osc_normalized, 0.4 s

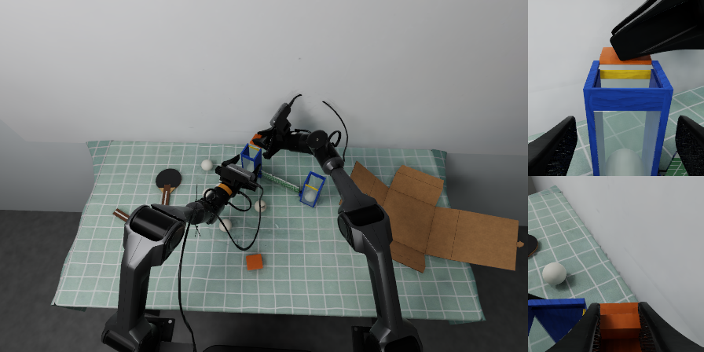R 570 27 146, 39 80 -46, 90 -44 -1, 25. L 504 61 99, 89 -44 -15, -44 -90 1, 72. Camera -7 -4 911, 50 1 -87, 3 -100 0

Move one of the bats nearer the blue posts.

[0.000, 0.000, 0.000, 0.000, 0.000, 0.000, 1.00, -0.007, 0.001, -0.006, 0.006, 0.003, 0.004, -0.52]
